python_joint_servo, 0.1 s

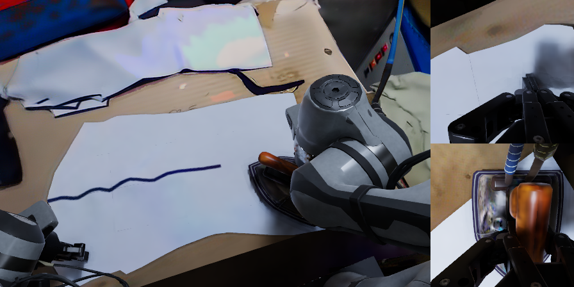R joints 13 -23 -12 -171 -17 142 -26, 282 -250 111, -10 -9 -99, -68 73 0, 32. L joints -24 11 35 -157 -42 145 71, 306 290 15, -16 -32 -93, 30 89 -36, 0. Camera 135 23 857, 37 -13 -92, -34 -94 0
right.servo_j([0.219, -0.394, -0.214, -2.991, -0.293, 2.472, -0.461])
right.gripper.move(0.032)
left.servo_j([-0.412, 0.197, 0.605, -2.744, -0.735, 2.532, 1.242])
left.gripper.move(0.000)

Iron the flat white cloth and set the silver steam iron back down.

right.servo_j([0.241, -0.322, -0.233, -2.839, -0.261, 2.402, -0.536])
right.gripper.move(0.000)
left.servo_j([-0.417, 0.212, 0.597, -2.743, -0.741, 2.544, 1.238])
